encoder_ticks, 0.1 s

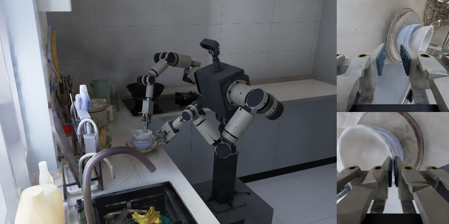R joints 31 109 103 40 3 45 60, 584 -45 103, 23 28 -93, -62 -70 -36, 3. L joints -140 -95 122 -108 -37 95 -77, 572 135 108, 25 -67 -70, 31 -63 71, 24. Base. Camera 1094 1550 832, -36 -87 -34, -92 38 0
2403,3291,3224,2500,2082,2564,2733,3,450,962,3431,823,1623,3125,1169,24,0,0,2048

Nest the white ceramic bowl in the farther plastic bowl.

2394,3284,3251,2498,2035,2559,2750,0,450,962,3431,823,1623,3125,1169,25,0,0,2048
